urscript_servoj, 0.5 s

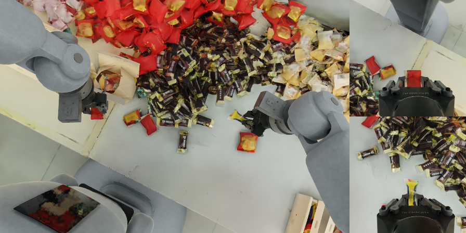R joints 14 31 -79 96 26 -25 -51, 416 -234 57, 0 30 -95, 100 -1 -1, 18. L joints 129 59 -60 -127 -20 11 38, 245 136 105, -13 -6 -99, -47 88 0, 36. Camera 211 -116 960, 14 7 -99, 44 -90 0
servoj([0.2418, 0.5451, -1.3740, 1.6794, 0.4505, -0.4277, -0.8848]) # right
rq_move(211) # right
servoj([2.2586, 1.0261, -1.0540, -2.2248, -0.3449, 0.1974, 0.6669]) # left
rq_move(165) # left

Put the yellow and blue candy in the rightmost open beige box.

servoj([0.3021, 0.5090, -1.3362, 1.7503, 0.4869, -0.4472, -0.9357]) # right
rq_move(221) # right
rq_move(183) # left
